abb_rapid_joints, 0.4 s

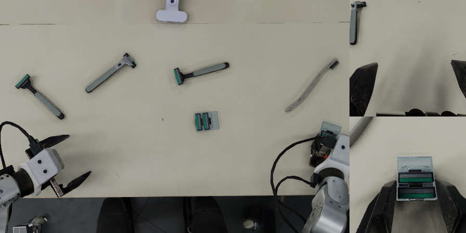R joints -1 -20 -35 -17 17 56 11, 256 -371 13, 74 -27 -62, -34 -94 0, 43. L joints 11 52 13 -24 -21 20 -56, 228 176 69, 45 -69 -57, -86 -50 -8, 82. Camera 159 -31 852, 19 0 -98, -2 -100 0
T_ROB_R: MoveAbsJ [-0.5,-20.3,-35.2,-16.7,16.6,55.9,10.9], vmax, fine, tool0;
T_ROB_R: g_MoveTo 42.5;
T_ROB_L: MoveAbsJ [11.2,51.9,13.2,-23.8,-21.0,19.9,-56.1], vmax, fine, tool0;
T_ROB_L: g_MoveTo 82.2;

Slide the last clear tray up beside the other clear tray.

T_ROB_R: MoveAbsJ [5.3,-13.2,-26.0,-31.7,15.6,59.9,7.1], vmax, fine, tool0;
T_ROB_R: g_MoveTo 35.9;
